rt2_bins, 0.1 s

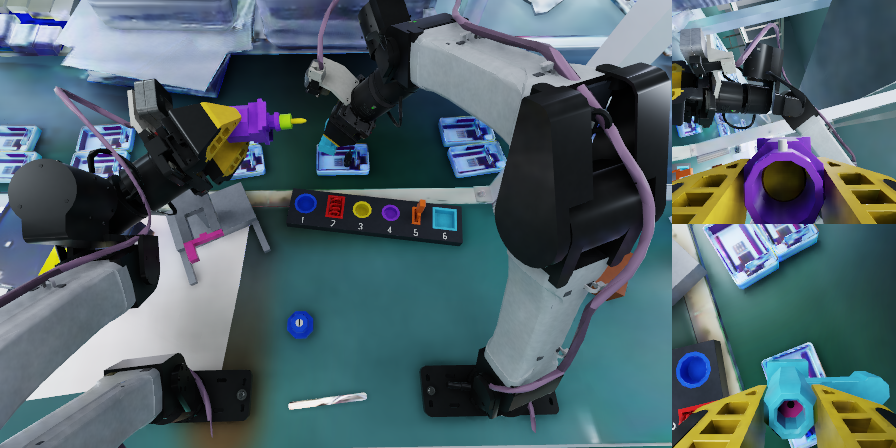R 427 -4 112, 18 55 -82, 94 -35 -3, 26. L 292 114 274, 55 -82 16, -25 3 97, 38. Camera 22 2 590, 41 -1 -91, -2 -100 0

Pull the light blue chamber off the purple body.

0 130 129 126 125 127 130 255 128 128 128 128 128 128 201
